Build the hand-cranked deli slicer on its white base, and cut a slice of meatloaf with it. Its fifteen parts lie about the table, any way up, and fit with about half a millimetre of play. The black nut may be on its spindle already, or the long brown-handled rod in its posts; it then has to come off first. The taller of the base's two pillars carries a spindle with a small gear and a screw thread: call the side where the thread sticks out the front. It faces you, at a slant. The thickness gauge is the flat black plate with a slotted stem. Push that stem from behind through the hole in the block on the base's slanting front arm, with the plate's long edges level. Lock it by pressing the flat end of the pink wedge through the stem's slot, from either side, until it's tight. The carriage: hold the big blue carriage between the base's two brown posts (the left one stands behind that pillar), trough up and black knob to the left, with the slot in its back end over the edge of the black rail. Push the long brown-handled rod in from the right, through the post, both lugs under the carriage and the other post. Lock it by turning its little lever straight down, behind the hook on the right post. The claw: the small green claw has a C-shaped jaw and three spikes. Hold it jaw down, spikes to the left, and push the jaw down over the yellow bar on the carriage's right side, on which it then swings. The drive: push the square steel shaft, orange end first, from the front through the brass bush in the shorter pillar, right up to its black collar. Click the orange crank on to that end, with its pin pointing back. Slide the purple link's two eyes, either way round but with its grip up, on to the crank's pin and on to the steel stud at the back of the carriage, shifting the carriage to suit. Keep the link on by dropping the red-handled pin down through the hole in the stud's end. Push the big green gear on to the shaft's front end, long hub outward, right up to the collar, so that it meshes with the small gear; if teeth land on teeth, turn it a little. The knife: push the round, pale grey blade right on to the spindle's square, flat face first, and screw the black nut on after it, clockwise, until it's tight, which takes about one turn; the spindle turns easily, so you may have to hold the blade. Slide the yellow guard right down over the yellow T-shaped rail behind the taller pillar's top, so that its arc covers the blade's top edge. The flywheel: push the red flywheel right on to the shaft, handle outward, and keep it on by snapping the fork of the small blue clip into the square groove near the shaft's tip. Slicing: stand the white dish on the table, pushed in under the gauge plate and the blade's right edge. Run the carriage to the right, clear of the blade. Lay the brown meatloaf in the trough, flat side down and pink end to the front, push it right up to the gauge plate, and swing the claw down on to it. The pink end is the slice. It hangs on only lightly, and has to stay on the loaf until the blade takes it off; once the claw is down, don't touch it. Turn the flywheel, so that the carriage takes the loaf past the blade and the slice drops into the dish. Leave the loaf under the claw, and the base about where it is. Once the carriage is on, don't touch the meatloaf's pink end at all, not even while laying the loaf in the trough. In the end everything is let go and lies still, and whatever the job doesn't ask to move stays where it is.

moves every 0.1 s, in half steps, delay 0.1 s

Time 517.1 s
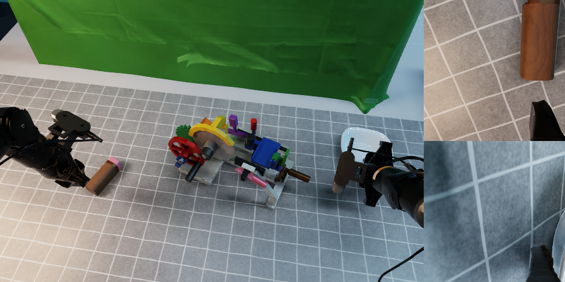C555 R595658346518574565519433572022 L430640329508598516586501449022

R500498500500500500494
R500498500500500500494
R500498500500500500489
R500500500500500500491
R500500500500500500493
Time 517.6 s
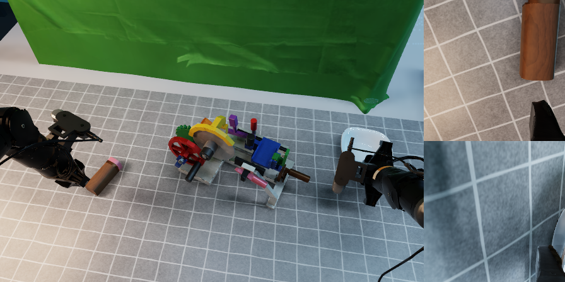C555 R595658346518574565519433572010 L430640329508598516586501449022

R500500500500500500495
R500502498500500500495
R499502496500500500495
R499502496500500500504
hold
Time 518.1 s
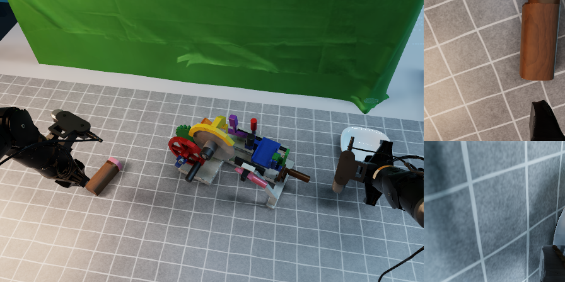C555 R596657347518574565519432571006 L430640329508598516586501449022

hold
R497502496
R499502496
R499502496
R497502496
R499502496
R499502496
R499504496
R497502496
R497502496
R499502496
R499504496
R499502496
R499502496
R499502496
R499502496
R499504496
R499502496
R499502496
R499502496
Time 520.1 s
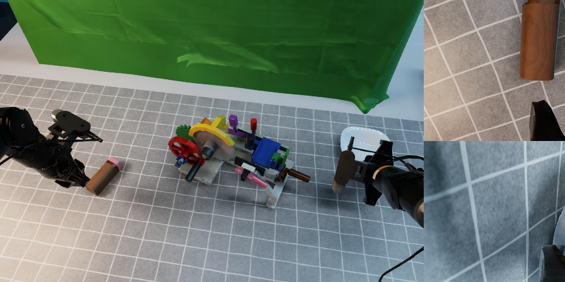C555 R595657347518573566519432571006 L430640329508598516586501449022

R499502496
R499502496
R499502496
R499502496
R495474493
R492444489
R472424466
R454414447
R444436435
R445462428
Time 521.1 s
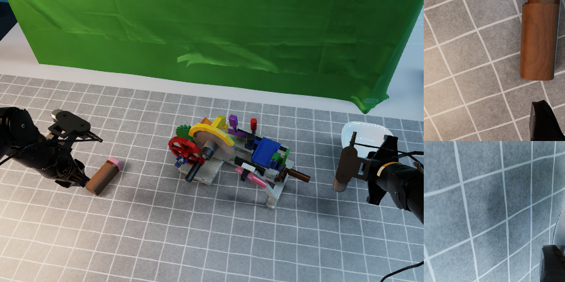C555 R589644340517573567518431570006 L430640329508598516586501449022

R451480429
R453490429
R451492431
R452492433
R450494434498504500500
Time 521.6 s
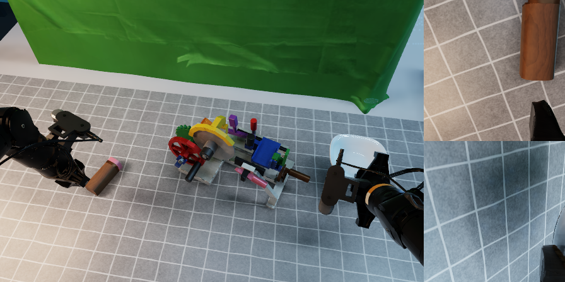C555 R577641326517573566518432571006 L430640329508598516586501449022

R448498434
R450500436
R450500436
R450500436
R451500438
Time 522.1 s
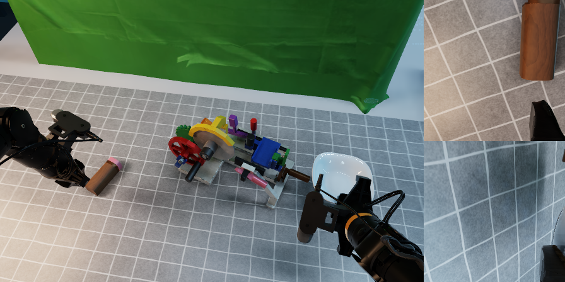C555 R565641313516573566518432571006 L430640329508598516586501449022

R449498440498506498500
R447498442498506498500
R448498446500506498500
R445500451500506498500
R441500455499506496500
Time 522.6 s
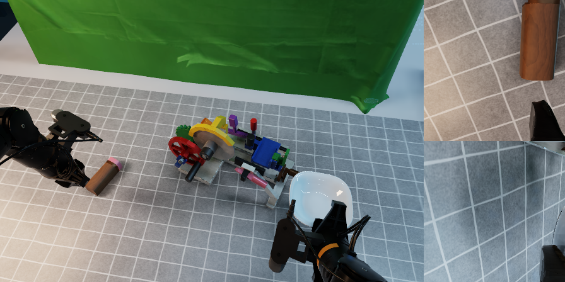C555 R552641303515574566519433571006 L430640329508598516586501449022

R444500459499508496500
R441502466501508496500
R434504473501508496500
R433504477503506495500
R430506484503506495500
